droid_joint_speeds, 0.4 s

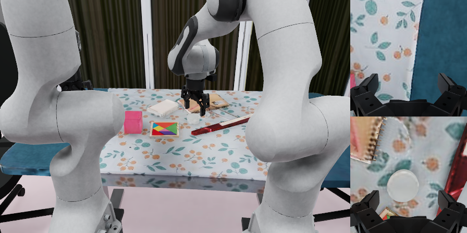R joints 27 33 -5 -108 4 140 18, 587 -13 61, -1 0 -100, -69 -73 0, 85. L joints 12 -5 11 -147 2 142 151, 408 423 155, 0 0 -100, -10 100 0, 85. Camera -532 -42 643, 87 9 -48, 10 -100 -1

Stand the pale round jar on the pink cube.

[0.00, 0.00, 0.00, 0.00, 0.00, 0.00, 0.00, 0.00, -0.04, 0.00, 0.04, 0.00, 0.01, 0.00, 0.00, 0.00]
